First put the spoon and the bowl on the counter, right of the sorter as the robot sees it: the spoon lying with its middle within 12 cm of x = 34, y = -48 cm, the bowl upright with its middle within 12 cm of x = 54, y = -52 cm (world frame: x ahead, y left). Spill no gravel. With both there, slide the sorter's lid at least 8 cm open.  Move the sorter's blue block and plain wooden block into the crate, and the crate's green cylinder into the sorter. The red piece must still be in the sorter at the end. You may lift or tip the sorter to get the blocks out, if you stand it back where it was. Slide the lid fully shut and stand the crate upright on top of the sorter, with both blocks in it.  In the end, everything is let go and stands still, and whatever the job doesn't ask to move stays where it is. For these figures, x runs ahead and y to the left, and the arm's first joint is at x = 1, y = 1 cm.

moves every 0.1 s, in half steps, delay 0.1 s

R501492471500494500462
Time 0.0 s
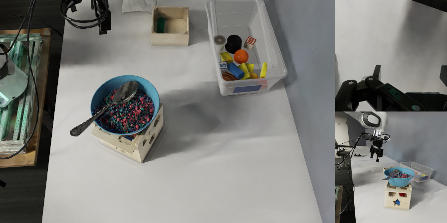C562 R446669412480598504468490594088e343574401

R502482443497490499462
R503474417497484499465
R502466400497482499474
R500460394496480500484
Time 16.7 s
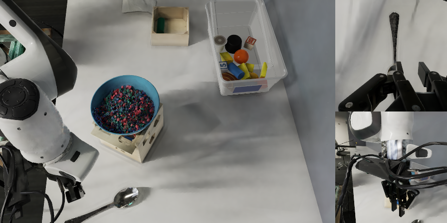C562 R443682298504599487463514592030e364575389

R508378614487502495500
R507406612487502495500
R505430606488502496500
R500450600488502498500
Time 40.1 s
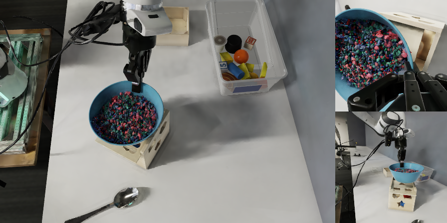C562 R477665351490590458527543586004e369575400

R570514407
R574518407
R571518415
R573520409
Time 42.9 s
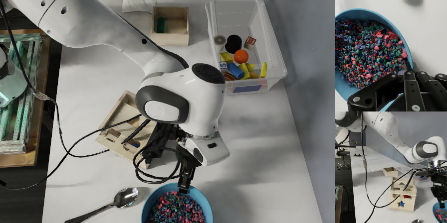C562 R506703298489590457525544586004e412605378

R516540481
R516540481
R514538481500502496496
R514534481500502494496
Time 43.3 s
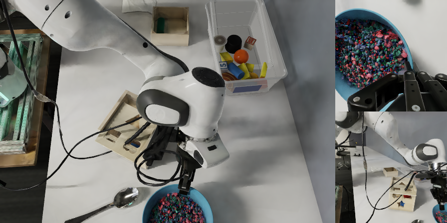C562 R506706298489590457525544586004e413606378

R514528481500502494496
R512524482500504494496
R510522483500504496496
R511522485500504496496
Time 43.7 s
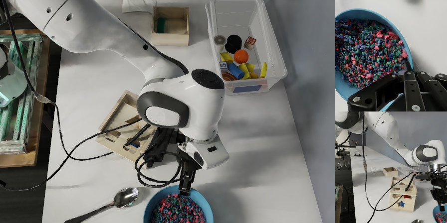C562 R506707297490590457525544586004e413607378

R511522485500504496496
R511520485
R508516488
R506510493501500497524
R504504498502500499524
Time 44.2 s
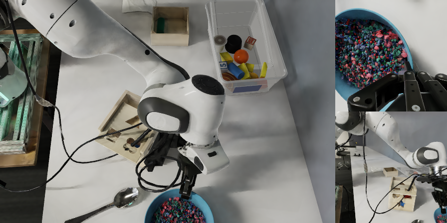C562 R508709295491590457527544586005e414608377

R501504502502500499523
R497512508503500501514
R494516511503500503505
R494516511
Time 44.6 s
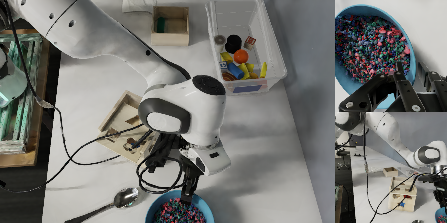C562 R509708294492590456527544585029e414609376

R494510511
R495504509
R497500508
R496498506
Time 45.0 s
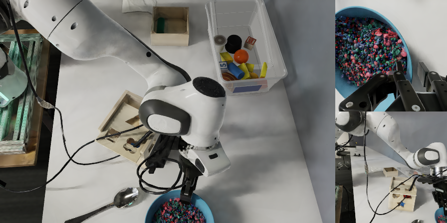C562 R508710295491590457527544586029e415609376

R495498504
R494498502
R494498502
R494498502
R494496502
R494496502
R494496502
R496496502
R496496502
R496496502
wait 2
